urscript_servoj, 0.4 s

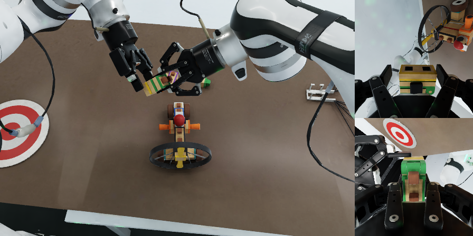R joints 45 0 -11 -114 67 117 42, 396 100 304, -24 83 -50, -71 -51 -50, 32. L joints -25 8 8 -99 -46 67 -105, 390 128 294, -69 -53 -50, 68 -23 -70, 80. Camera -7 8 859, 49 6 -87, 10 -99 -1
servoj([0.7886, -0.0028, -0.1934, -1.9859, 1.1659, 2.0452, 0.7373]) # right
rq_move(162) # right
servoj([-0.4373, 0.1462, 0.1452, -1.7315, -0.8035, 1.1695, -1.8262]) # left
rq_move(21) # left

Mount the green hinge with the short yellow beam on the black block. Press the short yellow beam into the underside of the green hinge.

servoj([0.7984, -0.0401, -0.1853, -2.0169, 1.0843, 2.0797, 0.7365]) # right
rq_move(255) # right
servoj([-0.3727, 0.1925, 0.1825, -1.6490, -0.7824, 1.1520, -1.6948]) # left
rq_move(22) # left
